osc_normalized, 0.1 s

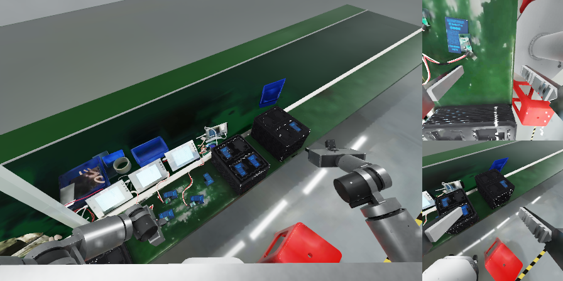R 548 -419 428, 77 0 -64, 1 -100 2, 78. L 333 240 102, 5 -8 -100, -85 -52 0, 78. Base. Camera 83 -1 1069, 63 0 -78, 0 -100 -1

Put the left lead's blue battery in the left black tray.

[0.000, 0.000, 0.000, 0.000, 0.000, 0.000, -0.99, 0.000, 0.000, 0.000, 0.000, 0.000, 0.000, -0.99, 0.029, 0.011, -0.012]
